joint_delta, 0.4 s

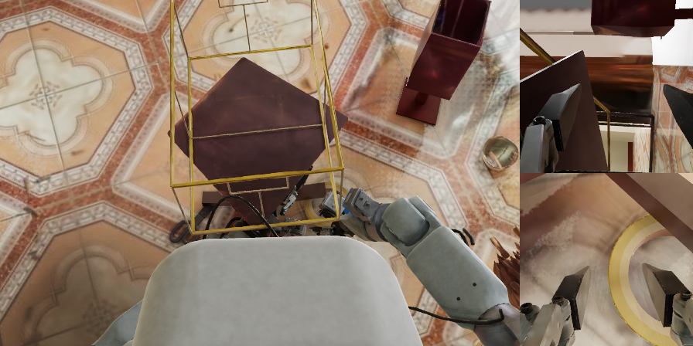R joints -51 59 -12 68 6 -17 -33, 428 -130 15, 29 48 -83, 85 -53 -1, 46. L joints 56 -71 24 -73 70 5 -33, 470 -98 253, 75 -66 8, 6 -5 -100, 69. Camera 11 9 1354, 37 -1 -93, -2 -100 0

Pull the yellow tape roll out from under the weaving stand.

R500501500499500501500461 L498499498490500503499508
